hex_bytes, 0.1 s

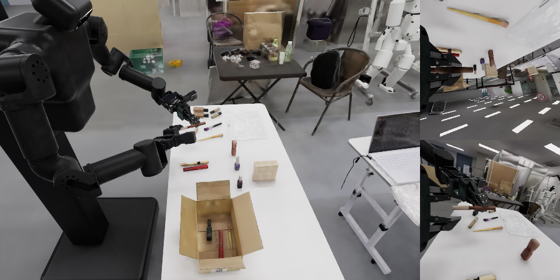R -138 710 908, 28 37 89, 19 88 -43, 31. L -68 718 984, 69 26 -68, 6 -95 -30, 14. Camera 860, 0 64 77, 100 0 0

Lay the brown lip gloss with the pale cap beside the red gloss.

7FF808845800800800B41800800800800800800FFF
